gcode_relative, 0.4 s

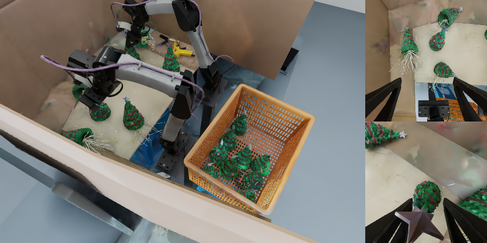R 499 -207 138, 45 29 -85, 50 -87 -3, 52. L 278 259 301, 44 -1 -90, 1 -100 1, 90. Camera -235 586 968, 24 -48 -85, -89 -45 0

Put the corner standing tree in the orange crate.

T1 G91 G1 X0.3 Y-0.4 Z-0.8 A-0.1 B0.0 C-0.1 S47.7
